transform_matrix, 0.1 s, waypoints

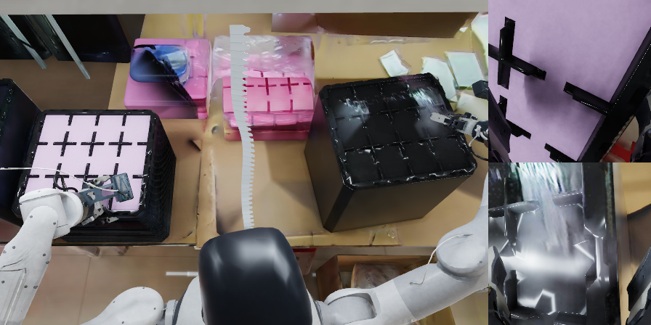R 536 -570 335, 70 34 -63, 9 -92 -39, 109. L 311 374 293, 45 -19 -87, -87 -30 -38, 111. Camera -5 -4 1216, 42 1 -91, 0 -100 -1
right matrix: 0.705 0.089 0.704 0.536 -0.220 -0.915 0.337 -0.570 0.674 -0.393 -0.626 0.335; gripper: 0.109
left matrix: 0.192 -0.873 0.448 0.311 -0.933 -0.304 -0.192 0.374 0.304 -0.381 -0.873 0.293; gripper: 0.111

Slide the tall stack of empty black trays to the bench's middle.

right matrix: 0.707 0.093 0.701 0.538 -0.219 -0.914 0.342 -0.562 0.673 -0.395 -0.625 0.335; gripper: 0.108
left matrix: 0.196 -0.863 0.466 0.318 -0.928 -0.317 -0.196 0.375 0.316 -0.394 -0.863 0.299; gripper: 0.107
